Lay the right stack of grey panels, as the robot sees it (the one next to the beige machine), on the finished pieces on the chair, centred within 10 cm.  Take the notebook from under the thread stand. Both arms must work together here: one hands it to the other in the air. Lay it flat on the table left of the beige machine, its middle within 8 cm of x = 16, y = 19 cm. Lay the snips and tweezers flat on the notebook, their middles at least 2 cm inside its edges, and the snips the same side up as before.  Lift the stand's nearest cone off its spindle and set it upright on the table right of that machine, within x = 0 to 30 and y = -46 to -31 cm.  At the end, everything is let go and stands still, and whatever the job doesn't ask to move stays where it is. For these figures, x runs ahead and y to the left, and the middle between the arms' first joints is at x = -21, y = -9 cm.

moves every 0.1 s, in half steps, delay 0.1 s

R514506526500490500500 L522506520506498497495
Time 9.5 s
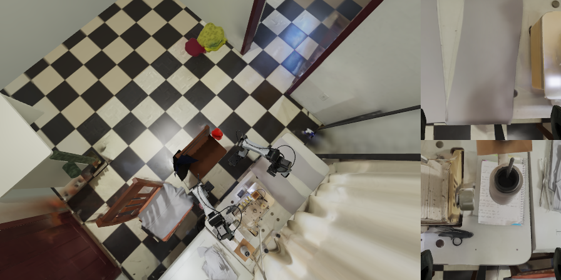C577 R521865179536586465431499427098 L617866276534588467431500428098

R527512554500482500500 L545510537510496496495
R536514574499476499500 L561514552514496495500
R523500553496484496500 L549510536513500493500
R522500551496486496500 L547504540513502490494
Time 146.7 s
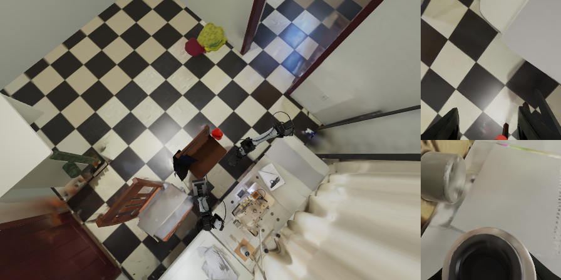C577 R520927174573556461451502413043 L634885355533593517491521403046

R500498500501502499540
R500496497500502500522
R500496497
R500496497
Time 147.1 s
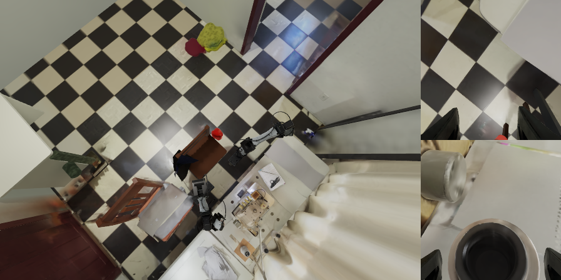C577 R520927175573556461451503413084 L634885355533593517491521403046

R500496497
hold
hold
R479484510
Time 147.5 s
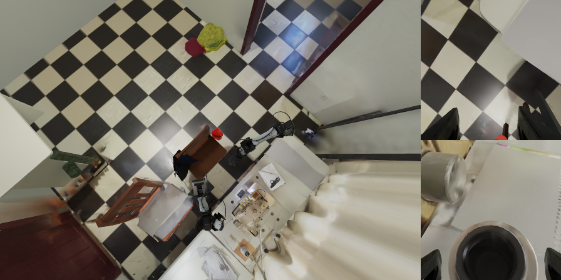C577 R520926174573555460451502413084 L634885355533593517491521403046

R457466522
R452438519493498498500
R459414509483492497500
R472388494479488495500
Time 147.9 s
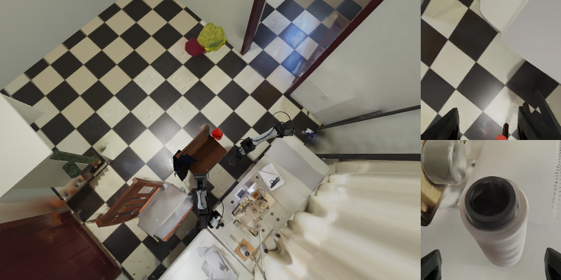C577 R512924180570560462446510416084 L634885355533593517491521403046

R479372487477486497500
R485364484477486497500
R485362484477488500500
R492402486480490500500
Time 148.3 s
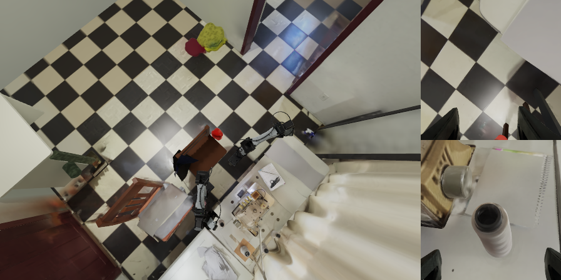C577 R507907180571559462447510416084 L634885355533593517491521403046

R497442486480490500500
R502474493487492498500
R503482494493494498500
R503482494493494498500
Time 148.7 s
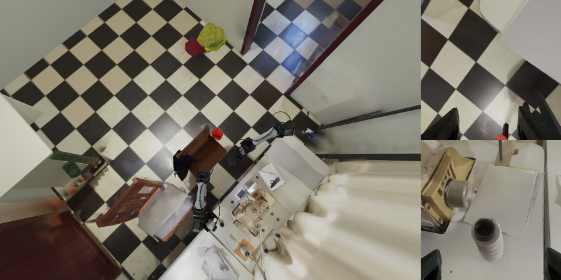C577 R506900179572557460449505414084 L634885355533593517491521403046

R503482494494496497500
R503486494494496497500
R503492497
R501496499
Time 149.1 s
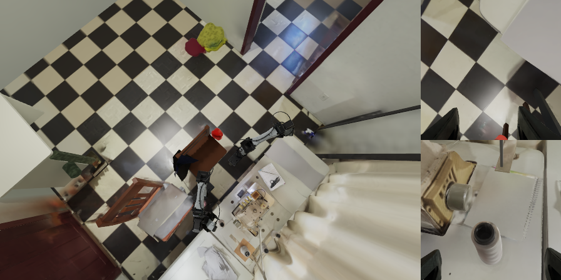C577 R506898179573555460451503413084 L634885355533593517491521403046

hold
hold
hold
hold
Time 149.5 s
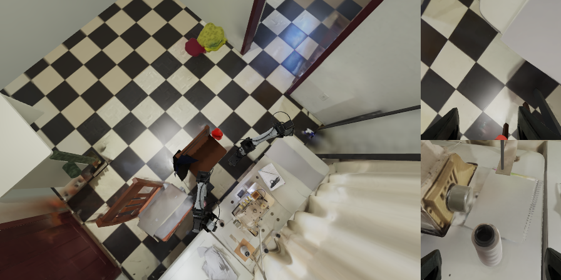C577 R506897179574555460451503413084 L634885355533593517491521403046

hold
hold
hold
hold
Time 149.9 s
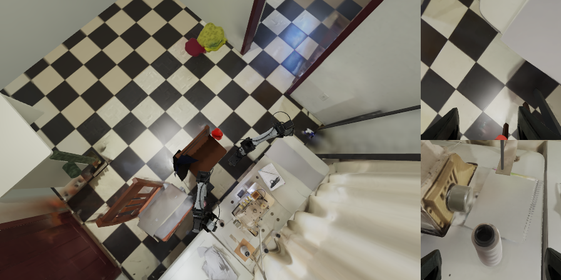C577 R506897179574555460451503413084 L634885355533593517491521403046

hold
hold
hold
hold
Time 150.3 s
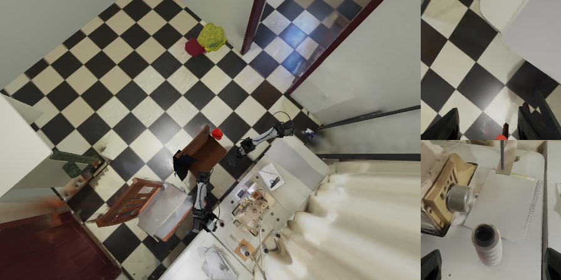C577 R506897179574555460451503413084 L634885355533593517491521403046

hold
hold
hold
hold
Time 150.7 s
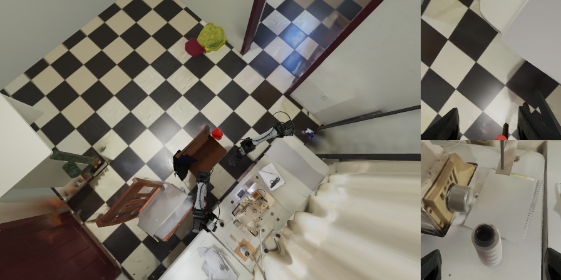C577 R506897179574555460451503413084 L634885355533593517491521403046

done
